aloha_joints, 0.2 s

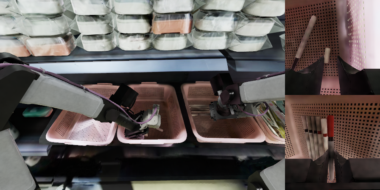R joints 6 89 43 -19 25 98, 336 -318 34, 42 -38 -82, -88 3 -47, 10. L joints -43 102 51 -4 27 48, 250 5 20, 6 -68 -73, -98 10 -17, 26. Camera -94 5 532, 76 0 -65, -1 -100 -1
[-0.747, 1.780, 0.887, -0.069, 0.473, 0.840, 0.30, 0.098, 1.551, 0.742, -0.330, 0.437, 1.704, 0.12]

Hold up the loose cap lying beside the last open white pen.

[-0.751, 1.779, 0.925, -0.087, 0.450, 0.818, 0.29, 0.098, 1.551, 0.743, -0.330, 0.437, 1.704, 0.00]
